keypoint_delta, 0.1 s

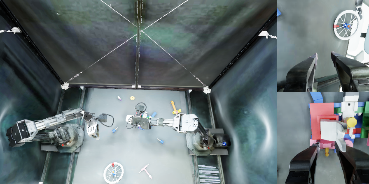R 23 1224 327, 8 96 25, 96 0 -29, 25. L -233 1118 203, 36 79 -49, 19 -58 -79, 26. Camera 1269, 2 90 43, 100 -3 0

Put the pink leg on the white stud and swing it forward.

R501501497520500492472500509 L500500500500500500500500500
